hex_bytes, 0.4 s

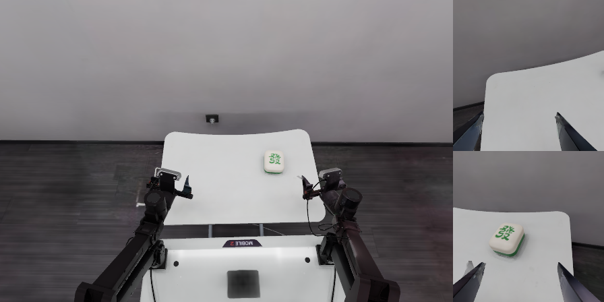R 322 884 380, -30 35 89, 95 14 27, 80. L -197 865 380, 21 32 93, 97 8 -24, 80. Camera 1052, -1 87 49, 100 1 0

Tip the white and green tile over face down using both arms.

7E28599189E977F6FD2037F49DC9C259A7AA8DE20E
